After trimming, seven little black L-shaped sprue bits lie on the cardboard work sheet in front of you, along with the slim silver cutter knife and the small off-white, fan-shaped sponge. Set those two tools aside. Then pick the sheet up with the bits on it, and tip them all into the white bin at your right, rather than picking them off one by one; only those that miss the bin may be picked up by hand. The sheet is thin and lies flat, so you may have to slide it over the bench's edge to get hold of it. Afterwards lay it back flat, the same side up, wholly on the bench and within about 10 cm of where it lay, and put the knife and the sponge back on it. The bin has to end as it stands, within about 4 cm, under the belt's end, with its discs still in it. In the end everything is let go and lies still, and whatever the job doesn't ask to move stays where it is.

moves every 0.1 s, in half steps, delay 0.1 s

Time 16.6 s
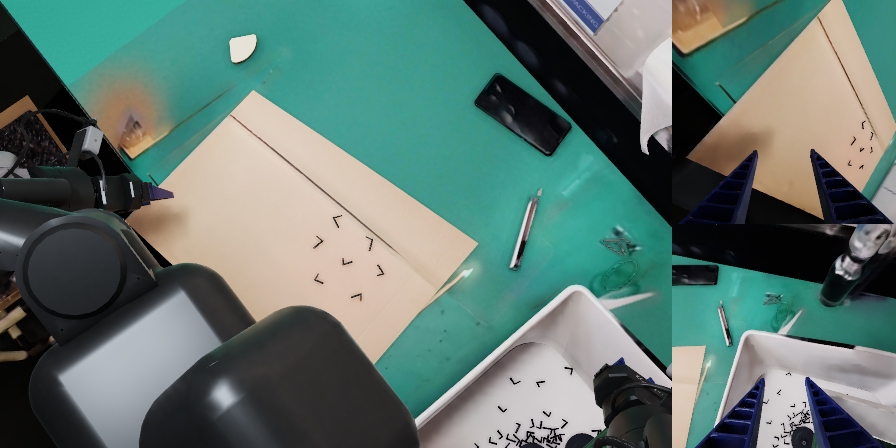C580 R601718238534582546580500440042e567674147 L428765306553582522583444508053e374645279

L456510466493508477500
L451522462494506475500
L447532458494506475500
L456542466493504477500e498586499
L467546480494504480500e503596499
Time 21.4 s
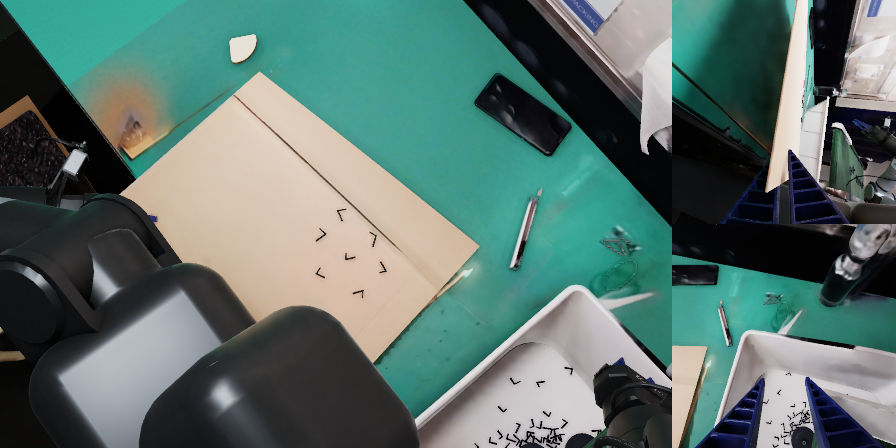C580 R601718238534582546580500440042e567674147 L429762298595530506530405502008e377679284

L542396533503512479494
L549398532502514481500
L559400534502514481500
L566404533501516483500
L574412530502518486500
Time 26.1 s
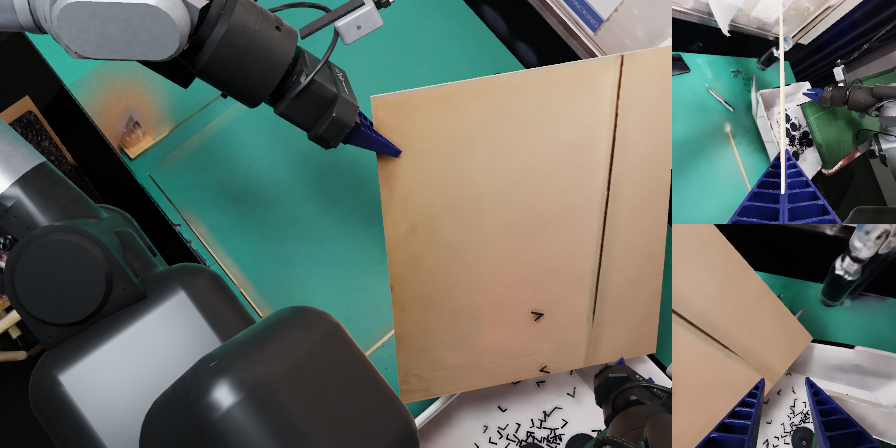C580 R601718238534582546580500440042e567674147 L520669298581549468514431429003e399633317

hold
hold
hold
hold
hold
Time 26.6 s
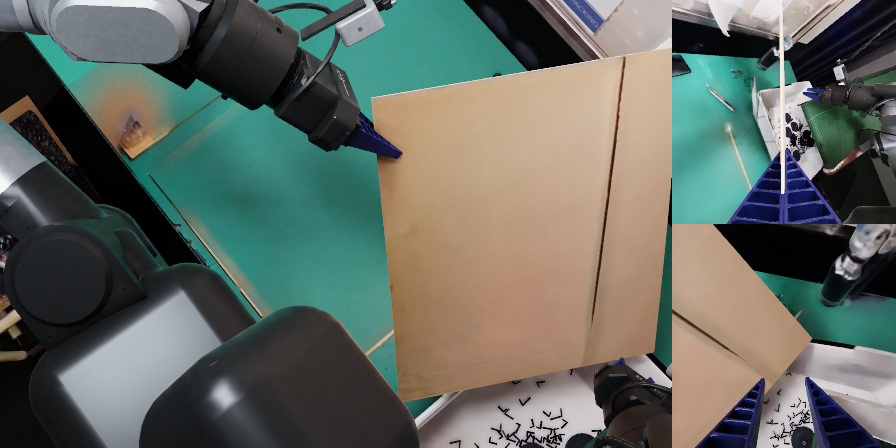C580 R601718238534582546580500440042e567674147 L520669297581550469514432428003e399632317

hold
hold
L489500519494500499499
L476500537489498499499
L461498566484492501499
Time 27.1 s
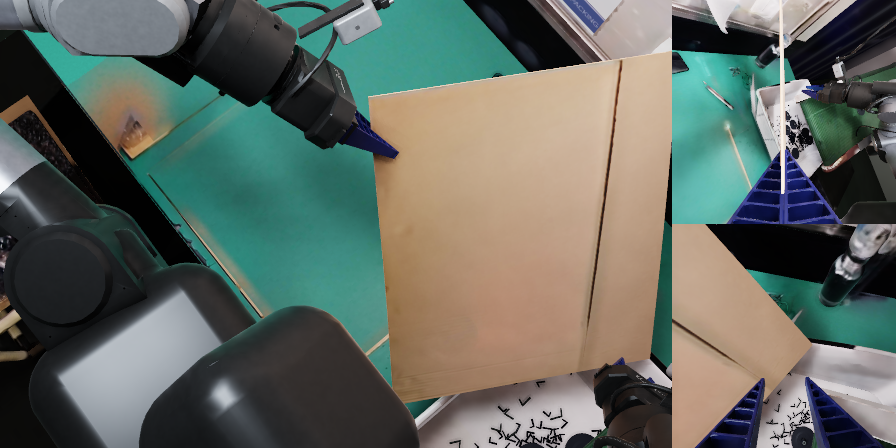C580 R601718238534582546580500440042e567674147 L518669299581549467513430430003e398633316

L448500575480492500499
L433506588478488501499
L420514591475486502499
L414520586474486499499
L409526581477486498499
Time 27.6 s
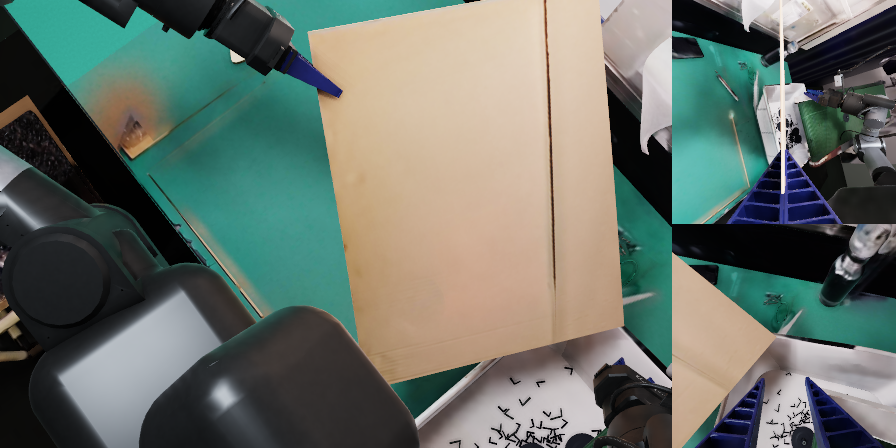C580 R601718238534582546580500440042e567674147 L502671317583543464519419445003e390637311

L407538572478484499499
L404546564478482499499
L403558552478482499499
L406566547479482497499
L411578531481482498499
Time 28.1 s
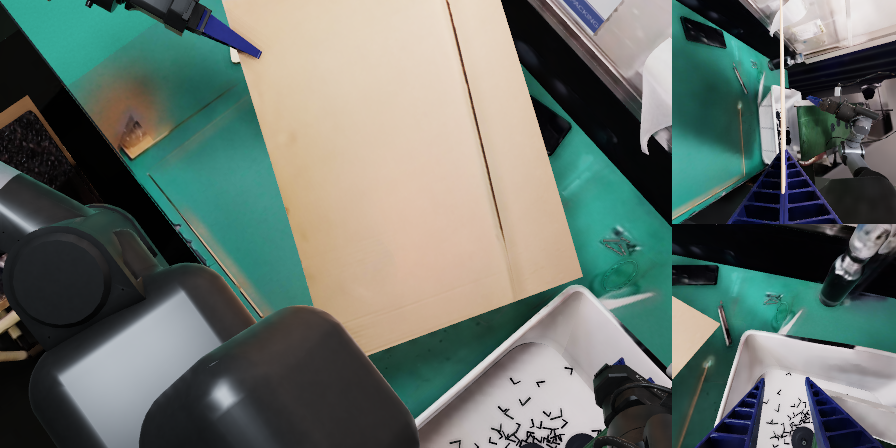C580 R601718238534582546580500440042e567674147 L478683333588535467523410464003e385641305

L415584522483480499499e494512495
L421590508484482497499e494516495
L425600496485482500499
L435600483486482498499
L440600472486480496499
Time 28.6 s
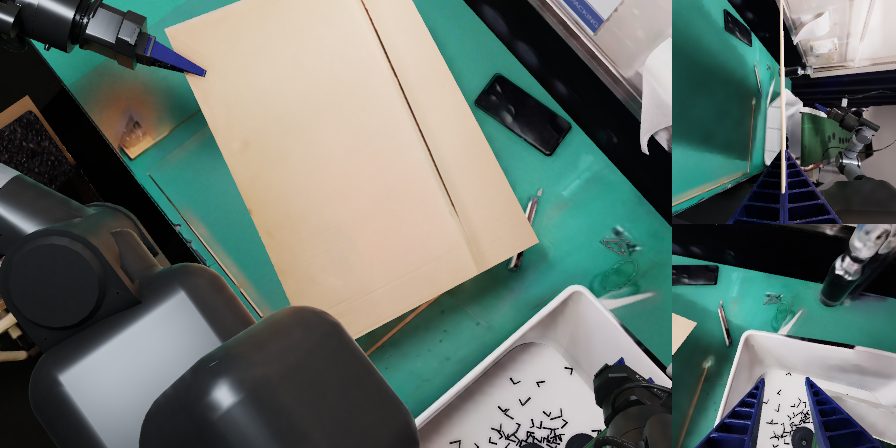C580 R601718238534582546580500440042e567674147 L458706335593530477525405480003e382647303

L450600461488480497499
L456600453489480495499
L463598443491480496499
L467596438491480496499
L474590433491482496499
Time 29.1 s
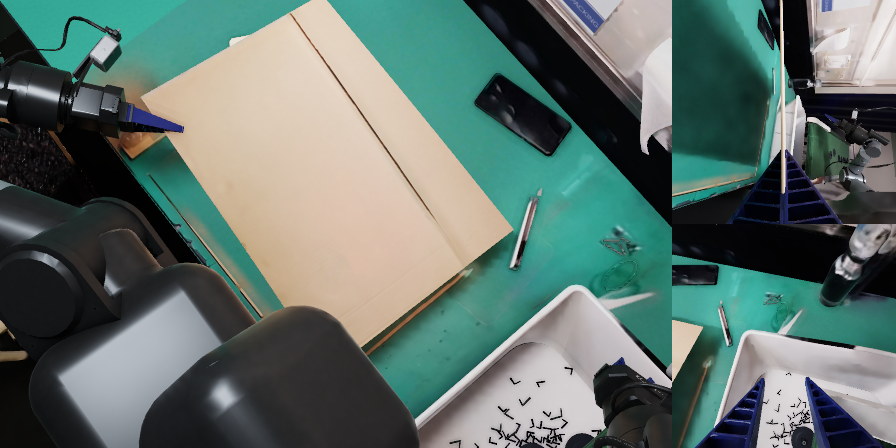C580 R601718238534582546580500440042e567674147 L446732323596526491525403493003e377662293

L478588428493482497499e494562446
L485574433495484497499
L490562440495486497499
L493564468497492505514
L491572491500498515505
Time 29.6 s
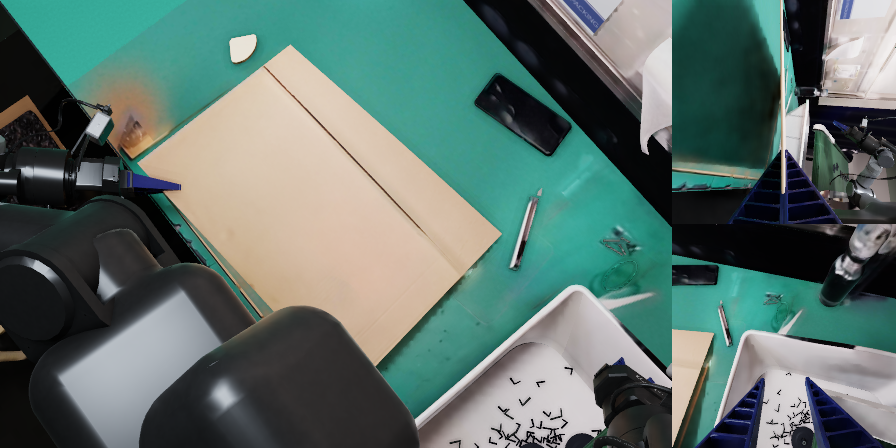C580 R601718238534582546580500440042e567674147 L441752307597524503524403501004e376676281

L490576502501500518500
L490578498498500519500
L486582498499500522500
L486578498500500520500
L488566497499500517500
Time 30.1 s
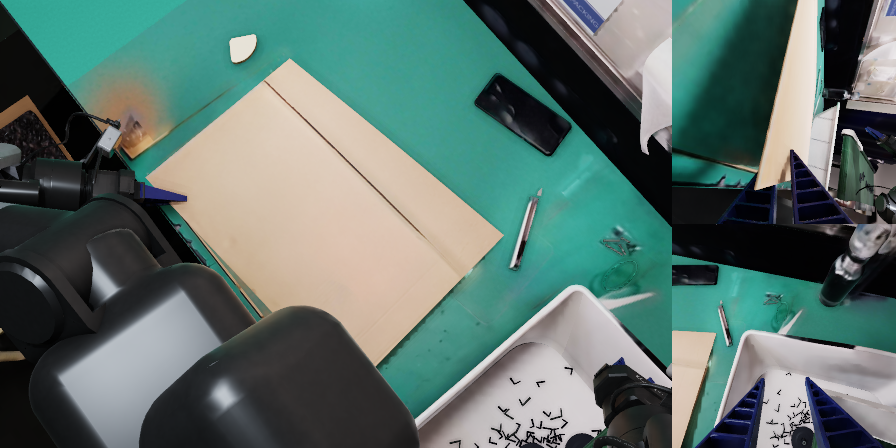C580 R601718238534582546580500440042e567674147 L439771307592538503538408502015e378683282

L488552497500500515494
L482526496500500509517
L473506496500500504516
L456498495500500500511
L442498497
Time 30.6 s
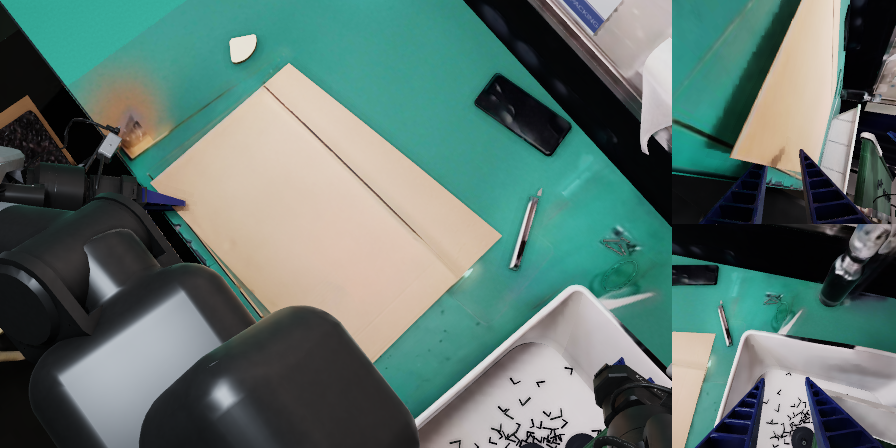C580 R601718238534582546580500440042e567674147 L434778306589545503545411502033e380687282

L435504498
L435504498
L461504498
L489504499
hold
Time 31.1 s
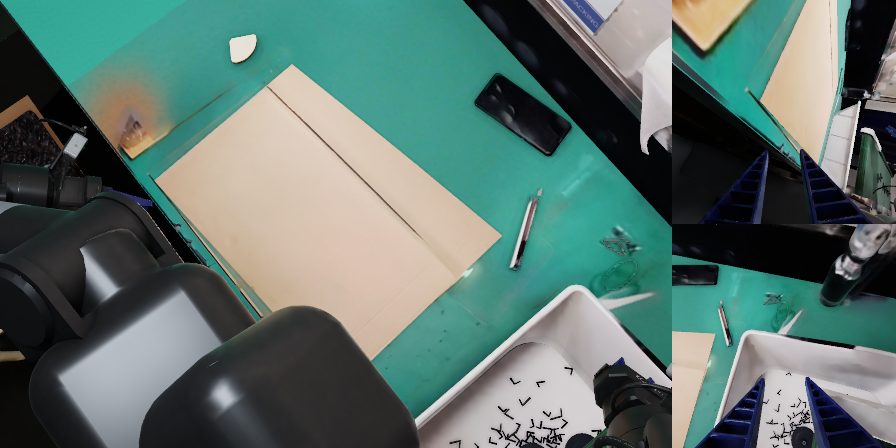C580 R601718238534582546580500440042e567674148 L422778306589546504546411502034e382689283

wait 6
R494506522497494503500 L497478507508500506500
R490510546495490506500 L494458517515502509500
R482516571496488509500 L502444543524504515508
R478524585494486508500 L517444563529504518508
R474538598491482509500 L535454587532504521508
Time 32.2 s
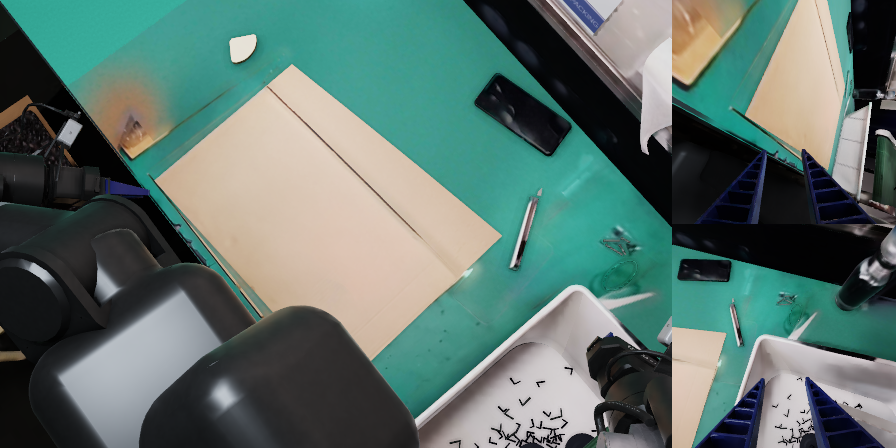C580 R598721249527584546584502446042e571677159 L422771313584553509554416489039e376676282

R474546607491482509500 L544472600535502525500
R474560603490484508500 L557484610537504526506
R475570596490486507500 L560496607536504528505
R476584586489488506500 L563504606533504529507
R479592578487490505500 L566508604533502529505
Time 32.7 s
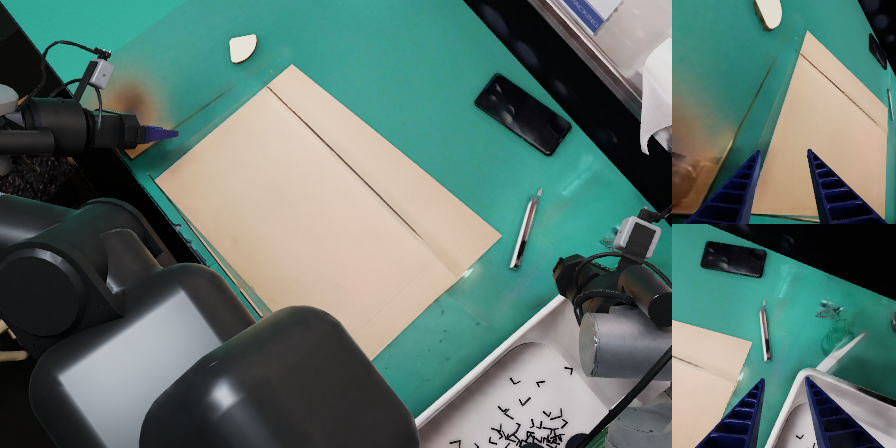C580 R591735275514589543591505460042e572684186 L433767339569567526572440465050e376663289

R481602564486490502495 L567508602532502530506
R485608555486492502495 L567510597530502531500
R489606539486494502500 L566510595527504532506
R494598528487496500500 L563508591525504531505
R498580514487500499500 L553502580521504530507
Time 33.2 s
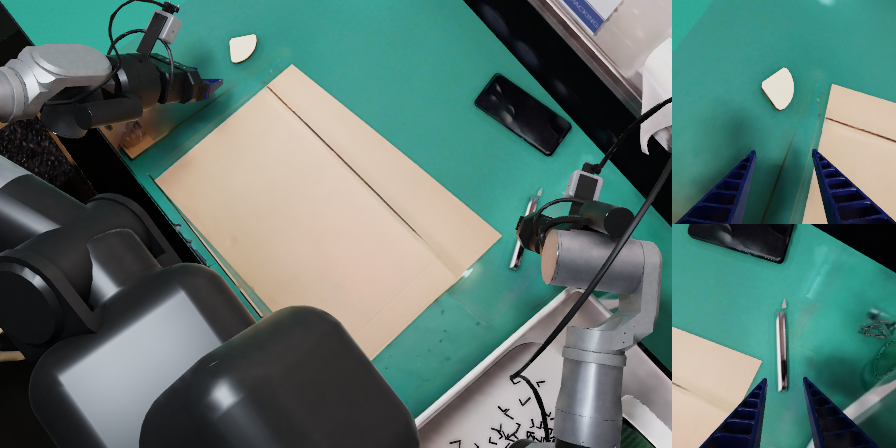C580 R586761291509594534594503467037e564689208 L448771366548575546584476452059e385663308

R498564508487500499500 L547498570519504526500
R503532503494500499500 L534496555514502522506e547508542
R503510499 L526494548509502518500e534510527
R505500498 L514496526505500509500
L503496512
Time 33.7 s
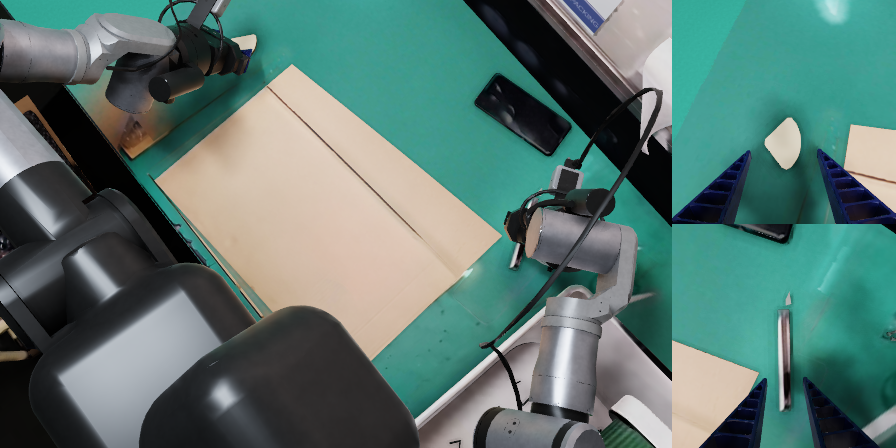C580 R585771293509596528595500468037e559689217 L458770380534577554585499448068e398664322

L495500502
hold
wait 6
R499520502 L503520503
R498538504 L506538507
R496550500 L505552504
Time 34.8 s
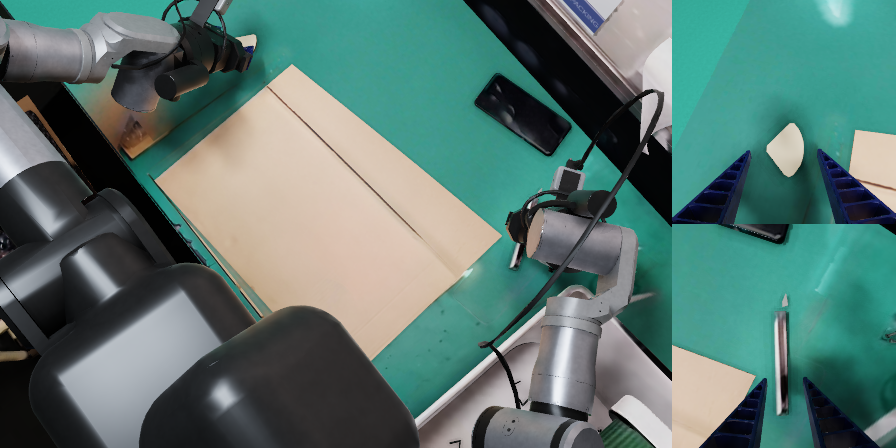C580 R586773293510595528595500468037e558690218 L458773382533577555585500448068e399666322

R496554498 L504552506
R497544497 L501542503
R497530497 L501528503
R498514499498502499471 L502514501500500500470
R497504501500502500471 L502504501500500500470
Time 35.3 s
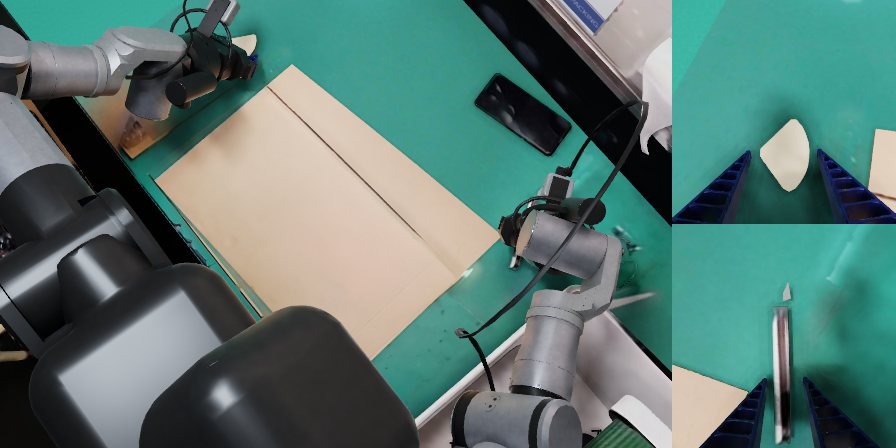C580 R586783293510596528594500467031e553691222 L459783382533577555586500448062e401676321

R497500501500500500483 L502500501500502500482
R498502499500500500492
R498502499500500500492
R498502499500498500492
L500500500500500500507
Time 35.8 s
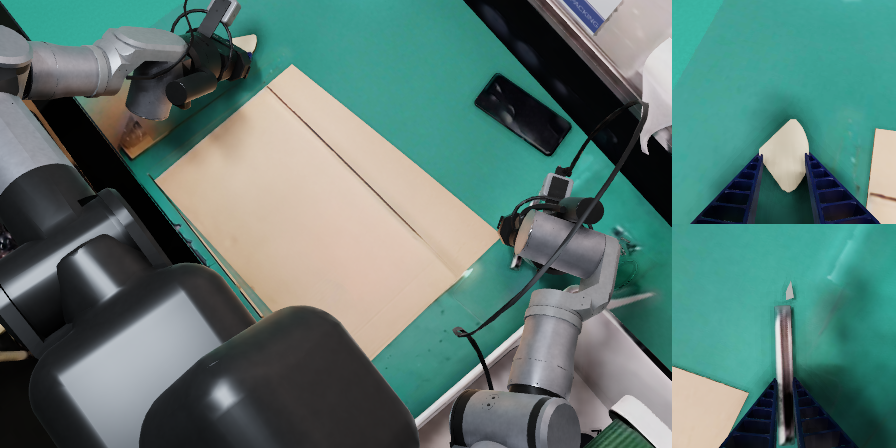C580 R586784293510596528594500467016e553691222 L459783382533577554585500448041e401676321

hold
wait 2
R492486498 L503484493
R486470498 L507466485
R461462498 L524458458
R441462495 L534460432
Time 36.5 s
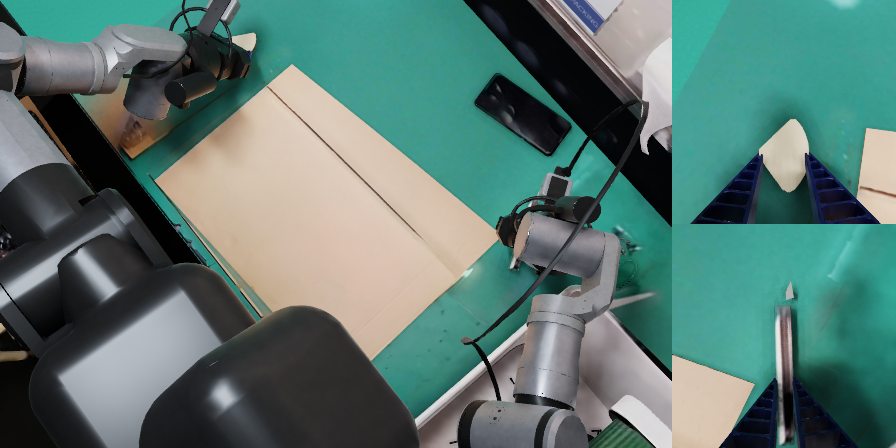C580 R584780292510596527594500466016e555692219 L460778380533577555586501448041e400674321

R414470491 L549472404
R399474489 L554482393
R385488486 L560500385
R385496486 L556510389e495576464
R390508484 L547524409e499582460
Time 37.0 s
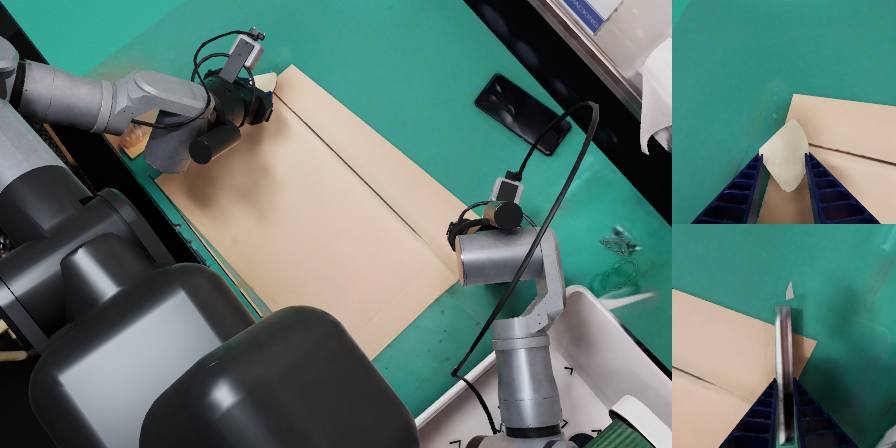C580 R561774289510596528594500466016e556699209 L471774357532577555586501448041e398677318

R398514488 L537532431
R419526489e482518501 L521534459
R437532493e483512503 L511532481
R467530496 L502518496502500501528
R481528498 L501506498500500500528
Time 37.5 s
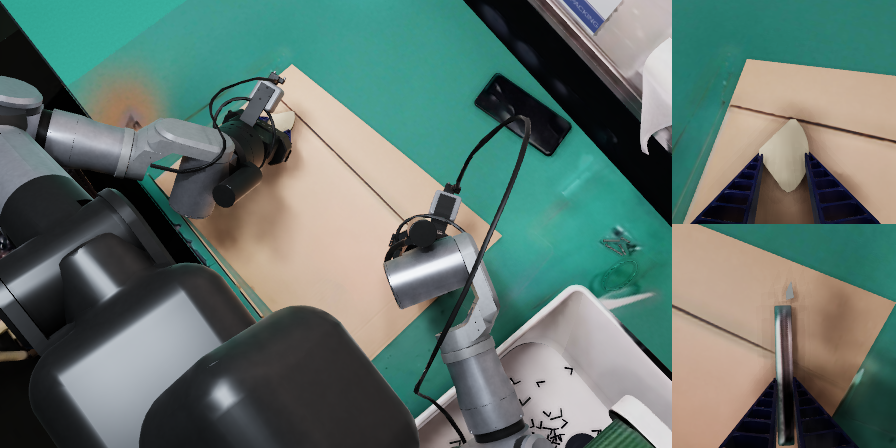C580 R540780286510596528594500467016e551704208 L477782344533577554585500448046e399691311

R496516498500502500520 L502498501500500500516
R498504499500502500520
R501498503500500500514
Re506492507
hold
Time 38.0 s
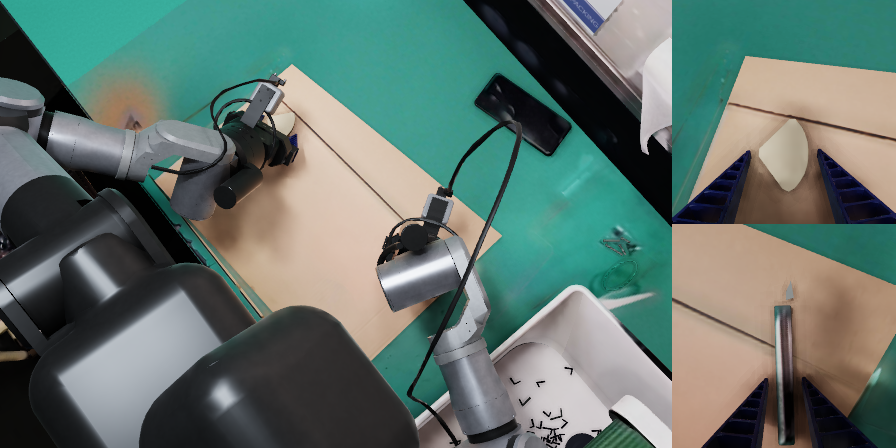C580 R538783285509596528594500467035e550705208 L477782344533577554585500448068e399692310

R504498502
hold
hold
hold
R498476499 L500476500
R498454499 L498454499
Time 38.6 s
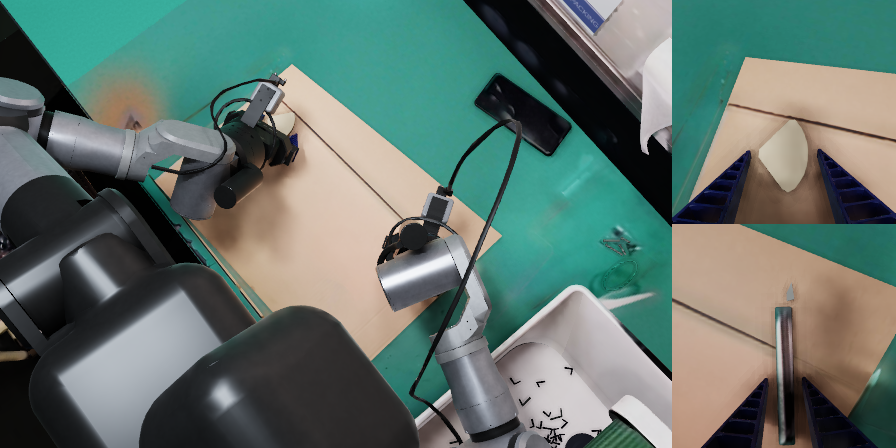C580 R539782285510596527594500467035e551704208 L477781344533577554585500448068e399690311

R493428501 L494432493
R488416497 L490422489
R486424496 L489430486
R486438496 L489442486e480456504
R491466496 L492472490e488480497
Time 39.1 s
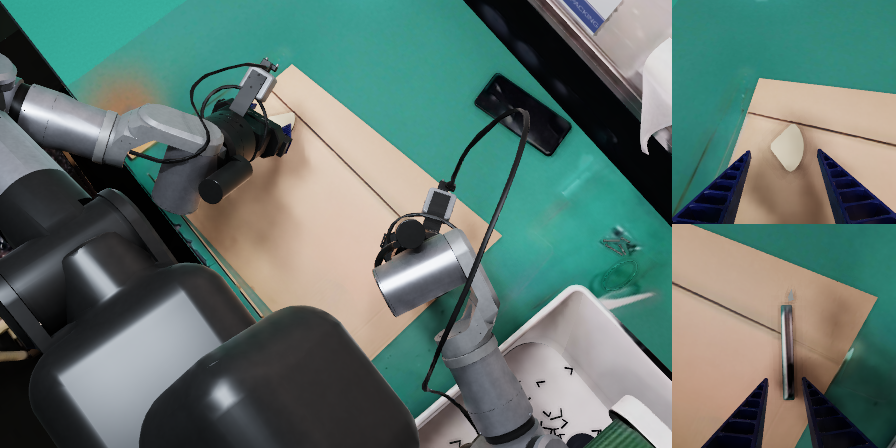C580 R536766283510596527594500467035e555701209 L475764343533577555585500448068e396679315

R497486501e511486505 L497492497
Re510488502 L496502498
hold
hold
hold
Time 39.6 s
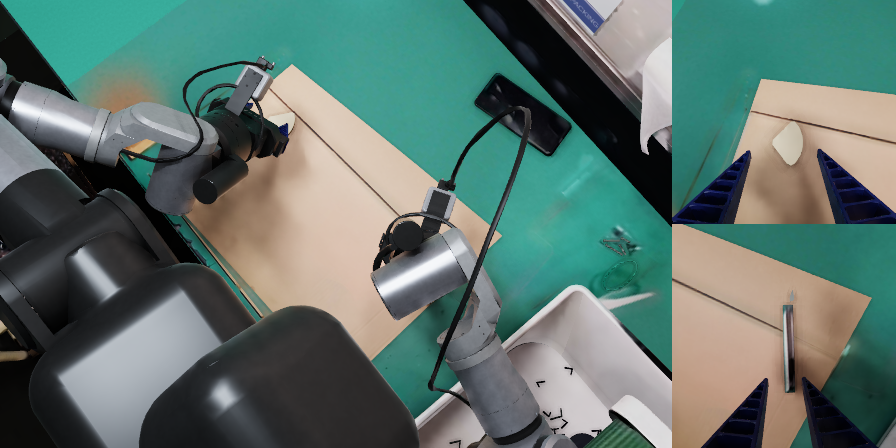C580 R536763283510596528594500467035e556699209 L474762342533577555585500448068e394677315

hold
hold
hold
hold
hold
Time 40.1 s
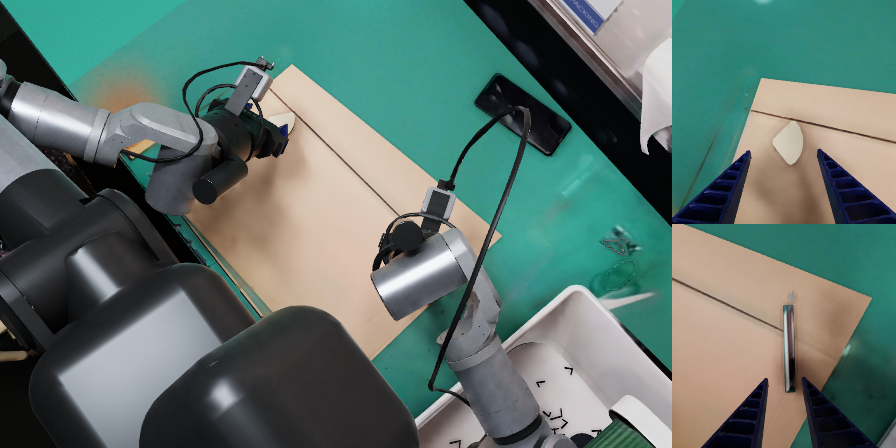C580 R536763283509596528594500467035e556698209 L474762342533577554585500448068e394677315

hold
hold
hold
hold
hold
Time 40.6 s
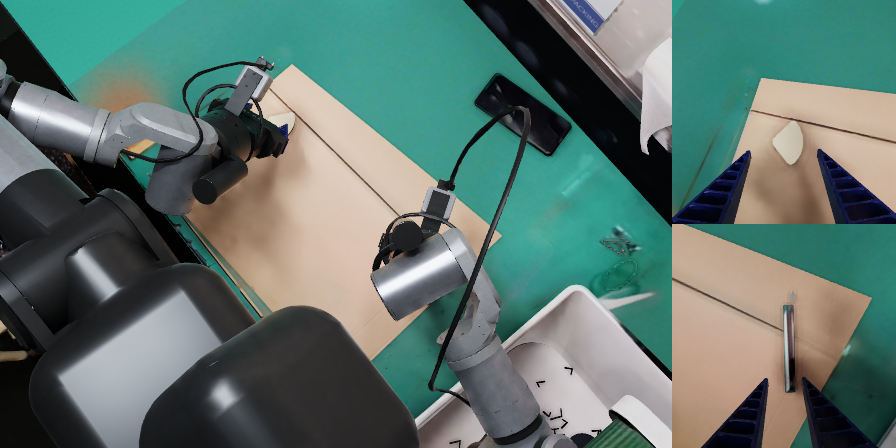C580 R536763283509596528594500467035e556698209 L474762342533577554585500448068e394677315

done
